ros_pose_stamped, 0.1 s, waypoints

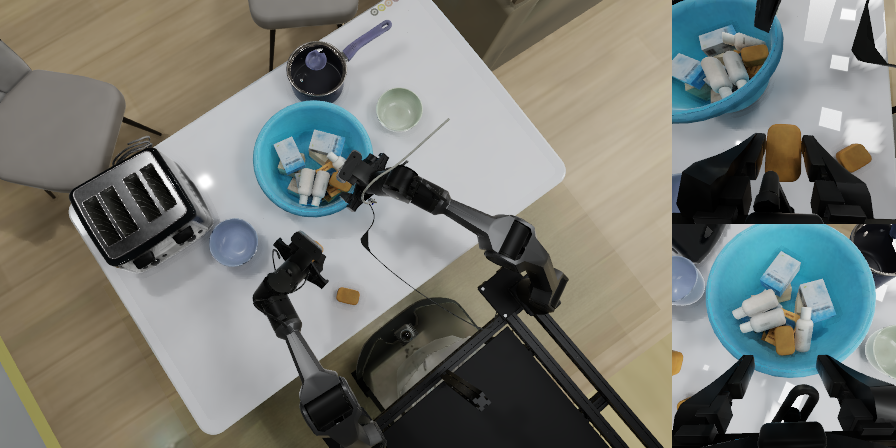R 504 -72 164, 43 18 -88, 36 -93 -1, 75. L 431 117 127, 17 -57 -80, -98 -18 -8, 40. Camera 299 137 1258, 13 -10 -99, -61 -80 0
right_pose: {position: {x: 0.5041, y: -0.0722, z: 0.1638}, orientation: {x: -0.954, y: -0.177, z: -0.237, w: 0.051}}
right_gripper: {position: 0.0749}
left_pose: {position: {x: 0.4313, y: 0.1167, z: 0.1269}, orientation: {x: 0.723, y: -0.616, z: 0.263, w: 0.170}}
left_gripper: {position: 0.0403}

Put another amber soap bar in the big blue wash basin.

right_pose: {position: {x: 0.4474, y: -0.1026, z: 0.1674}, orientation: {x: -0.932, y: -0.218, z: -0.279, w: 0.075}}
left_pose: {position: {x: 0.5022, y: 0.0884, z: 0.1734}, orientation: {x: 0.785, y: -0.484, z: 0.361, w: 0.142}}
left_gripper: {position: 0.0340}
